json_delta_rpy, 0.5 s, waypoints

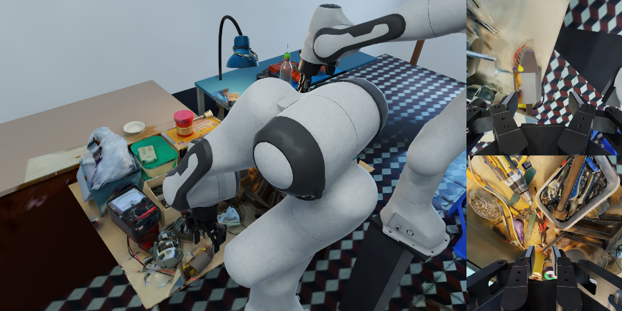R 460 -200 318, 12 12 -99, -71 70 0, 23. L 241 349 108, -18 15 -97, -94 -32 13, 63. Camera -318 644 931, 64 -45 -62, -57 -82 0

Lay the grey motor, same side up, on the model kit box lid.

{"right": {"position": {"x": 0.1, "y": -0.1, "z": -0.1}}, "left": {"position": {"x": 14.7, "y": 11.5, "z": -20.5}, "rotation": {"roll": 1.1, "pitch": 0.2, "yaw": -1.1}}}
